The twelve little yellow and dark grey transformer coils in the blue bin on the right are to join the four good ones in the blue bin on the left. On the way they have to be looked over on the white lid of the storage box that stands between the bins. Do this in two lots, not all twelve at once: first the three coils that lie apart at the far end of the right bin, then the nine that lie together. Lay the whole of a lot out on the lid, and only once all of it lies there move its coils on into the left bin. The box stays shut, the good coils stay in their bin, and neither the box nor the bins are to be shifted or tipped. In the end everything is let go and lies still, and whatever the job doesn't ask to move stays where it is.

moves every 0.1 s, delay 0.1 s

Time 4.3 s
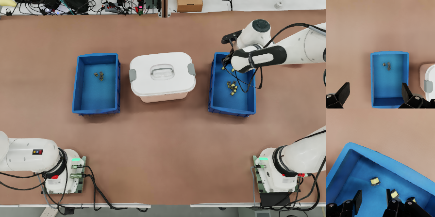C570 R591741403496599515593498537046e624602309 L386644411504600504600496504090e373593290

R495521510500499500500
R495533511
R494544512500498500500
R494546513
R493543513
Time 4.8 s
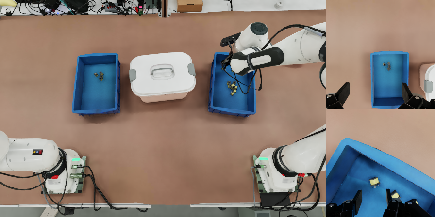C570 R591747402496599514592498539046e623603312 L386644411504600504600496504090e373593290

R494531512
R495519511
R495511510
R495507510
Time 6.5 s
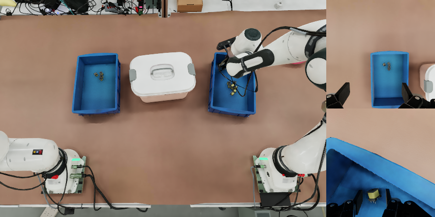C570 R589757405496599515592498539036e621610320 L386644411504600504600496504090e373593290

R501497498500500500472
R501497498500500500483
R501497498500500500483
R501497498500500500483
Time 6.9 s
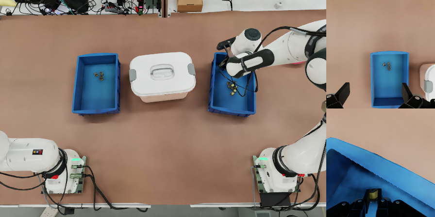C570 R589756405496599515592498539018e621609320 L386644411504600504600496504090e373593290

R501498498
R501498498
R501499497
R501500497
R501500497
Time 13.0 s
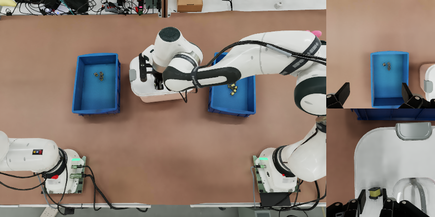C570 R490718358485599498490500599033e600610308 L386644411504600504600496504090e373593290

hold
hold
hold
hold
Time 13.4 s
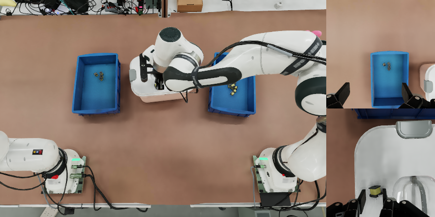C570 R490718358485599498490500599033e601609308 L386644411504600504600496504090e373593290

R498500499
R498500499
R498500499
R498500499
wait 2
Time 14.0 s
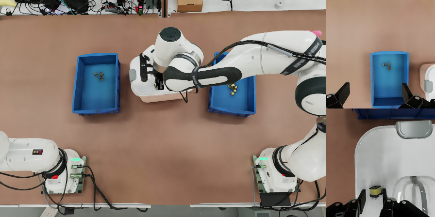C570 R490718358485599498490500600033e601609308 L386644411504600504600496504090e373593290

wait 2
R502487502
R504474503501499500500
R521460509502495498512
R539451515503491496512
R560459522503489495510
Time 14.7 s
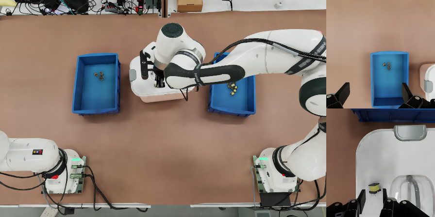C570 R492712359484599498487499599039e603607306 L386644411504600504600496504090e373593290

R575471526503488494500
R585491526504487494500
R588504525504487493500
R587513523503487493500
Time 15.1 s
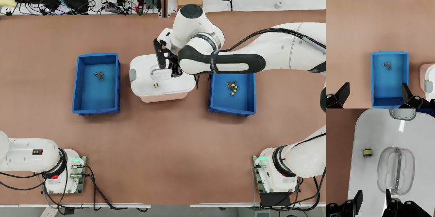C570 R511703369488599500474497596044e612601301 L386644411504600504600496504090e373593290

R583516523503487494500
R580519525504487495500
R579520527504487496500
R578522527504487496500
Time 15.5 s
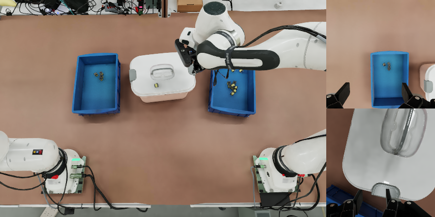C570 R536709377494600500460497592044e618597297 L386644411504600504600496504090e373593290

R577523527504487495500
R576525527504487495500
R575526528504486495500
R575528529505486494500
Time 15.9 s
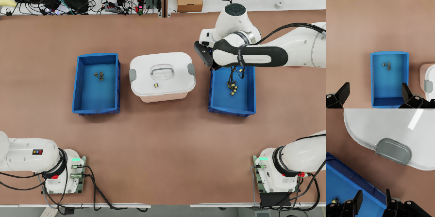C570 R559718385497600501448497585044e622596296 L386644411504600504600496504090e373593290

R576529530505485493500
R574532530505485492500
R572535531504484492500
R566538530503485493500
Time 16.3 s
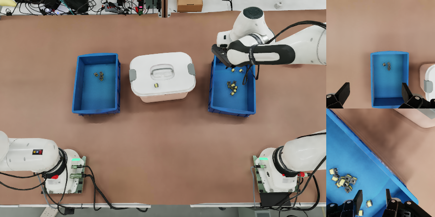C570 R582726392501600504436497577044e626596299 L386644411504600504600496504090e373593290

R560539530502486494500
R547536526502489495500
R535532522501491495500
R520522516501494496500
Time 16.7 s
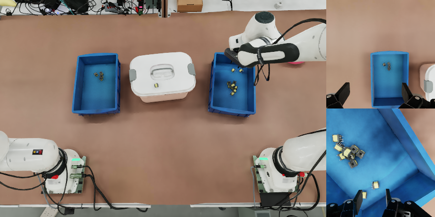C570 R600736399504600506428499569044e629599305 L386644411504600504600496504090e373593290

R508512512501496497500
R502505511502497497500
R501501511502497497500
R502501511502497497500
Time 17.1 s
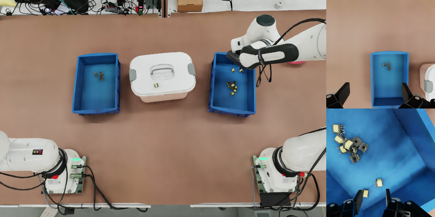C570 R603740400505600506426500567044e630600308 L386644411504600504600496504090e373593290

R502501510502498497500
R501502509
R500503506
R499504504
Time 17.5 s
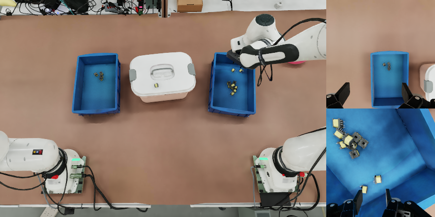C570 R604740402507599507424500565044e630601309 L386644411504600504600496504090e373593290

R498503502
R498501500
hold
hold
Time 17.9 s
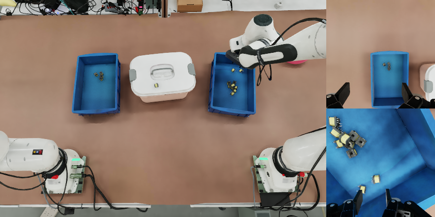C570 R603741402507599507425501566044e630601310 L386644411504600504600496504090e373593290

R501498499
R501498499
R501498499
R501498499
R501498499
R501498499
R501498499
R499510499498497501500
R498521499497495502500
R497533499496493503500
R497544500495491504500
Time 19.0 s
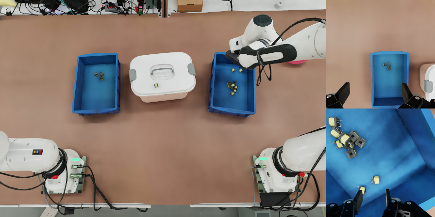C570 R603742402507600507424501565044e630602311 L386644411504600504600496504090e373593290

R498544501496493503500
R500540504497495503500
R501527504498497502500
R501516503499497502500
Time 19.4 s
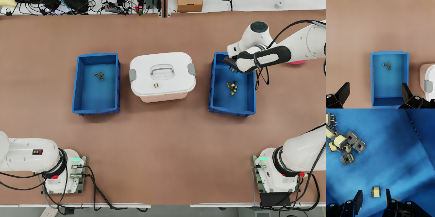C570 R602753401505600504421501561044e630606317 L386644411504600504600496504090e373593290

R501508503
R501504502
R501503502
R501503502
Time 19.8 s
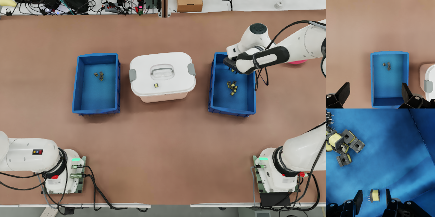C570 R602755401504600504421501561044e630608319 L386644411504600504600496504090e373593290

R501503502
R501503502
R501503502
R500503501
R498503501
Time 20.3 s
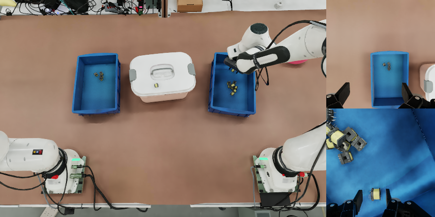C570 R603755401504600504420501559044e631608319 L386644411504600504600496504090e373593290

R497503500
R496502500
R498501500
R499500500500501500460
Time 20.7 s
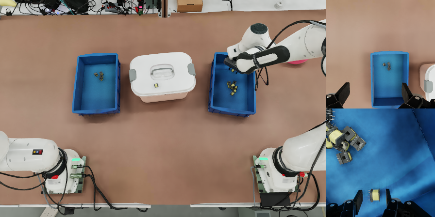C570 R603756402503600504419501559044e631608320 L386644411504600504600496504090e373593290

R500499500500501500460
R500499499500501499460
R501499499500501499474
R501499499500501499485
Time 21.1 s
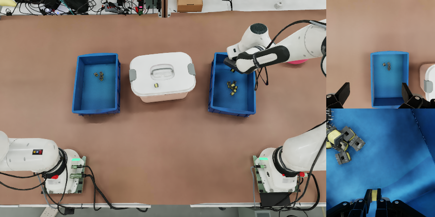C570 R602756402503600504419501559015e631608320 L386644411504600504600496504090e373593290

R501499499500501499485
R501499499500501499485
hold
hold
hold
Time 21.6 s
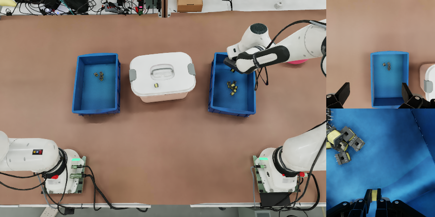C570 R602756402503600504420500560015e631608320 L386644411504600504600496504090e373593290

hold
hold
hold
hold
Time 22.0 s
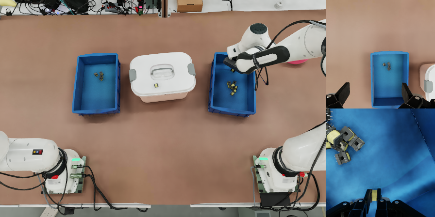C570 R602756402504600504420501560015e631608320 L386644411504600504600496504090e373593290

hold
hold
hold
hold
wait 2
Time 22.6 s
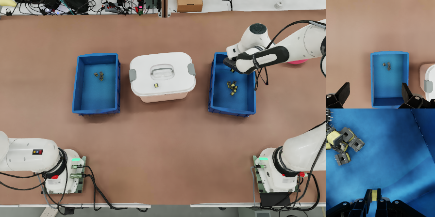C570 R602756402504600504420501560015e631608320 L386644411504600504600496504090e373593290

hold
R498488498
R495477497
R481461492500503501490
R467448486500507501490
R449441477500512502490
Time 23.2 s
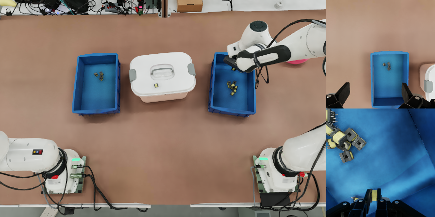C570 R602751402506600504420502561015e630606317 L386644411504600504600496504090e373593290

R437439470500515503490
R429443465500517503490
R427448463499517503490
R427454463499517503490
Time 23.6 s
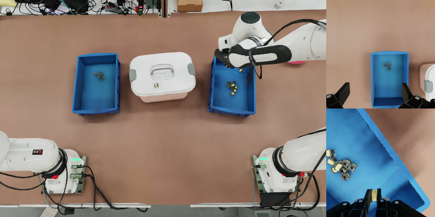C570 R585733395507600504430502572015e626599305 L386644411504600504600496504090e373593290

R426458465499518504490
R424462467498518504490
R422464467498518505490
R419468468498517505490
